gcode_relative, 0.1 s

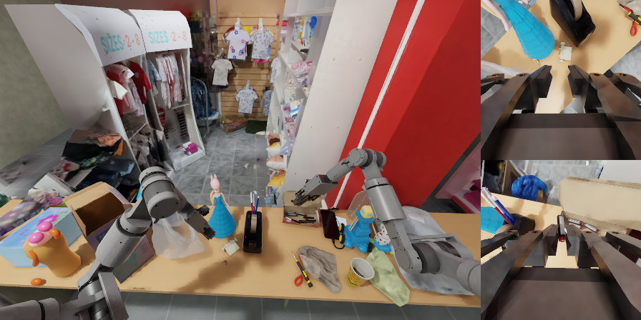R 711 -266 141, 27 33 -91, 24 -93 -27, 11. L 522 116 196, 25 -23 -94, -71 -71 -1, 26. Base. Camera 101 1 814, 81 0 -58, 0 -100 0

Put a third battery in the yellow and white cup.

T1 G91 G1 X-21.6 Y-16.5 Z7.7 A-1.1 B0.4 C1.3 S5.2
T2 G91 G1 X0.0 Y0.0 Z0.0 A0.0 B0.0 C0.0 S28.3
